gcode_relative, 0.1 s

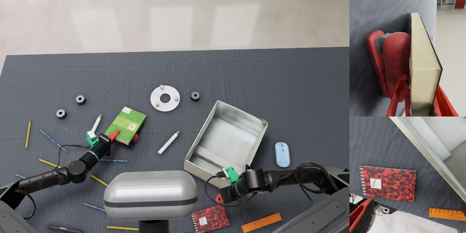R 206 -249 130, 3 15 -99, 27 -95 -13, 90. L 495 176 68, 76 -53 -37, 30 -22 93, 15. Camera 27 -46 1208, 43 -2 -90, -5 -100 0

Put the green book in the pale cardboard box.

T2 G91 G1 X-5.2 Y-5.0 Z23.4 A-0.6 B0.6 C-0.3 S0.0
